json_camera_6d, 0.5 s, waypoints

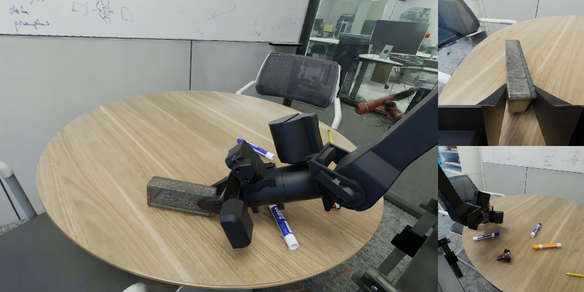R -23 96 411, -90 24 37, 23 -45 86, 26. Camera 329, 10 -86 -51
{"arm": {"position": [-0.023, 0.096, 0.411], "rotation": [-0.373, -0.858, -0.352, 0.234, -0.454, 0.859], "gripper": 0.026}}

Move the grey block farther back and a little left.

{"arm": {"position": [-0.027, 0.064, 0.398], "rotation": [-0.373, -0.858, -0.353, 0.234, -0.455, 0.859], "gripper": 0.000}}
